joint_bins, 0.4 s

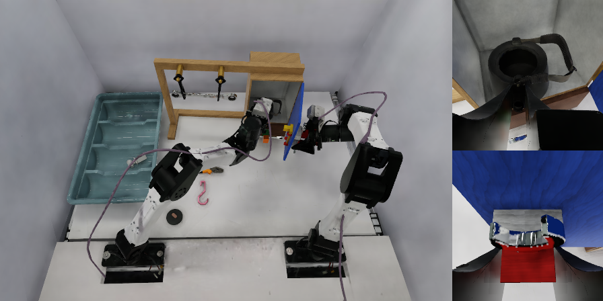R joints -17 104 83 -77 -68 -99, 342 -258 185, 22 91 -36, 97 -23 0, 46. L joints -51 136 99 32 -29 0, 485 -148 164, 93 -36 -7, -36 -93 -3, 16. Camera -167 10 942, 53 -2 -85, -2 -100 1

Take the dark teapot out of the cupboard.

128 128 128 128 128 128 2 128 124 121 131 132 128 0
